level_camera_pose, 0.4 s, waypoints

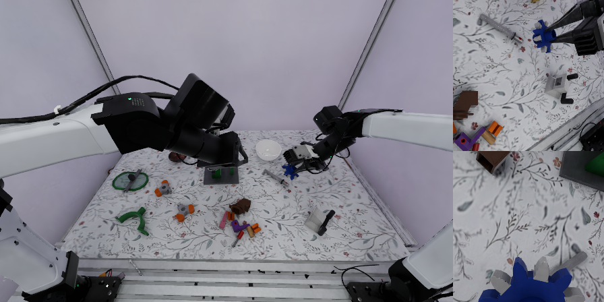R 228 446 399, -55 83 9, -25 -27 93, 21. L 24 297 297, 62 70 36, 78 -51 -36, 35. Camera 598, -1 67 74, 100 2 0
R557612350445583509475473593021 L506574324562570536578449464035

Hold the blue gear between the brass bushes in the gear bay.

R543594344424565508464449578000 L509570327559569543580443481034
